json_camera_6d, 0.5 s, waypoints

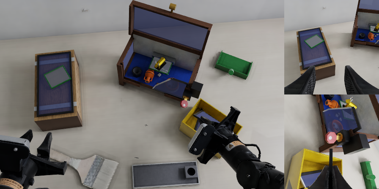R 168 73 866, -33 -44 83, 47 -84 -26, 4. L -225 94 699, 13 -58 80, 99 15 -5, 38. Camera 950, 0 -45 -89
{"right": {"position": [0.168, 0.073, 0.866], "rotation": [-0.816, -0.309, -0.489, 0.474, -0.841, -0.260], "gripper": 0.004}, "left": {"position": [-0.225, 0.094, 0.699], "rotation": [0.092, -0.800, -0.592, 0.988, 0.149, -0.047], "gripper": 0.038}}

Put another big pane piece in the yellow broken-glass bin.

{"right": {"position": [0.167, 0.075, 0.894], "rotation": [-0.820, -0.301, -0.488, 0.482, -0.822, -0.304], "gripper": 0.000}, "left": {"position": [-0.225, 0.094, 0.699], "rotation": [0.092, -0.800, -0.592, 0.988, 0.149, -0.047], "gripper": 0.038}}
